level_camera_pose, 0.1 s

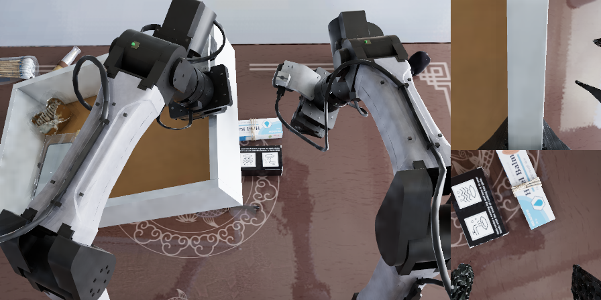R 130 708 407, -36 92 16, 36 -2 93, 72. L -25 613 371, 35 90 27, 93 -37 3, 14. Camera 860, -2 91 42, 100 2 0
R533677352464592516536498593072 L494653343535590527593463503014

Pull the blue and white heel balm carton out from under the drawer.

R526682356459591507515500599066 L491641341544584532589454499000
